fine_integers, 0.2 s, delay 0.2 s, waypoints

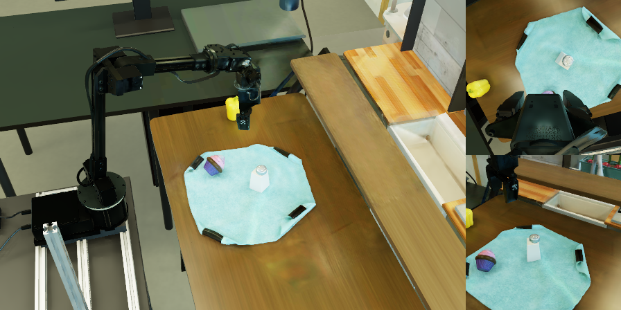R 331 98 185, 8 4 -100, -33 -94 -6, 56. Camera 76 -806 1030, 17 68 -72, 97 -24 0
33053,9850,18470,-30461,5269,-1129,5600

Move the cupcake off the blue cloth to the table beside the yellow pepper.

30955,10260,17849,-31052,3607,712,5600
